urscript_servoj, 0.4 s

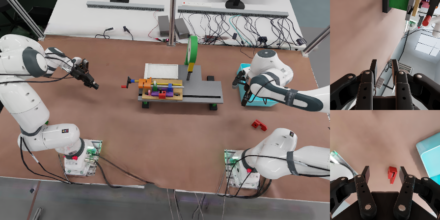R joints 55 -35 -40 -151 -28 107 -24, 321 -483 230, -16 -17 -97, 86 -51 -5, 58. L joints 15 27 6 -117 -41 84 55, 403 475 156, -44 -82 -37, 4 -43 90, 25. Camera -163 -22 1113, 41 2 -91, 7 -100 1
servoj([0.9515, -0.6176, -0.6918, -2.6387, -0.4973, 1.8739, -0.4165]) # right
rq_move(85) # right
servoj([0.2552, 0.4742, 0.0963, -2.0502, -0.7131, 1.4595, 0.9545]) # left
rq_move(181) # left

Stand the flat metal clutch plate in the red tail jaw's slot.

servoj([0.8342, -0.5138, -0.8448, -2.7583, -0.6683, 2.0138, -0.3508]) # right
rq_move(86) # right
servoj([0.2467, 0.3380, 0.2012, -2.1437, -0.3552, 1.6146, 0.8655]) # left
